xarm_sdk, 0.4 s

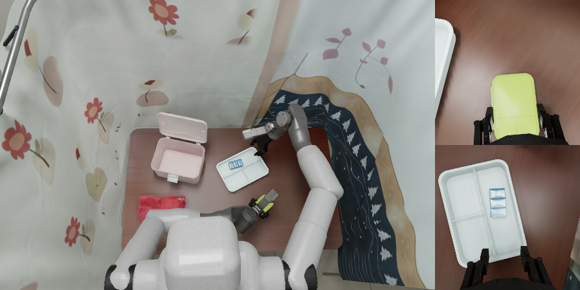R 516 -207 129, -12 41 -91, 96 27 0, 46. L 274 -232 25, 36 -40 -84, -75 -66 0, 63. Camera 30 -14 1355, 38 -2 -92, -3 -100 1
right.set_servo_cartesian([516.3, -207.5, 128.7, -179.8, -25.1, 105.3])
right.set_gripper_position(538)
left.set_servo_cartesian([274.2, -231.8, 24.5, -179.7, -32.6, -49.1])
left.set_gripper_position(742)

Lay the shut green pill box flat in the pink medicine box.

right.set_servo_cartesian([516.5, -207.4, 128.6, -179.8, -25.1, 105.3])
right.set_gripper_position(531)
left.set_servo_cartesian([313.7, -171.4, 96.5, -179.8, -32.4, -54.0])
left.set_gripper_position(621)
